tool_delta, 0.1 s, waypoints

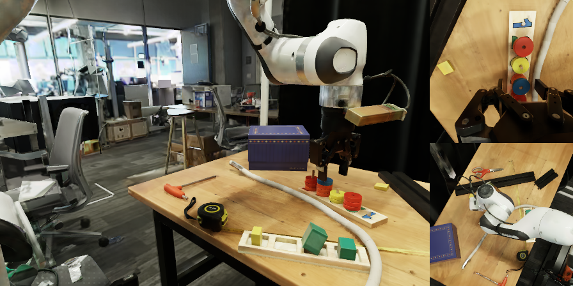R 277 248 641, -1 100 2, -90 0 -44, 62. Camera 316, -1 24 97, 100 4 0

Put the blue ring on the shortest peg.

R482509495499502503501
